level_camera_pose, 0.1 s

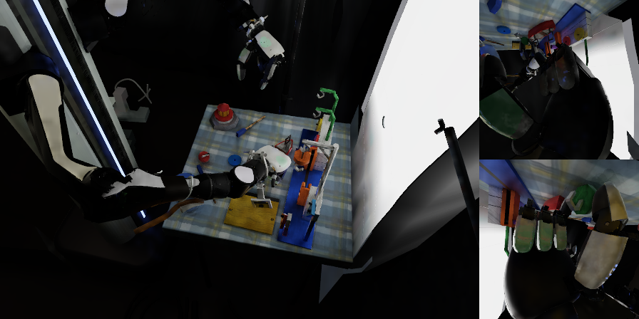R 56 794 542, -42 76 50, -76 -1 -64, 35, tips 49 108 69, 59 54 81, 27 85 -4, 45 78 -12, 57 81 -32. L 44 659 821, -45 49 -75, 88 10 -46, 56, tips 35 -114 75, 40 -36 83, 18 -76 6, 34 -76 -8, 48 -75 -21. Camera 815, 0 79 61, 100 0 0
R514699386458576550424499436035t500500500i500500500m500500500r500500500l500500500 L511665455455549425588510454056t500500500i500500500m500500500r500500500l500500500

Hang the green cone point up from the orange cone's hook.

R514697386458576550423499436020 L511665455456549425588510454061
